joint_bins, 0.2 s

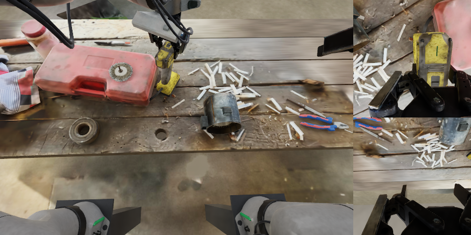R joints -3 -64 -8 -158 -5 126 -5, 350 -365 417, 51 -2 -86, 2 100 -1, 88. L joints -17 20 -13 -102 5 119 -4, 555 8 209, -3 3 -100, 46 89 1, 58. Camera 73 -3 698, 41 -3 -91, -3 -100 2

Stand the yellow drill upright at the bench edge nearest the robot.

128 128 128 128 128 128 128 255 128 124 128 130 127 125 128 49
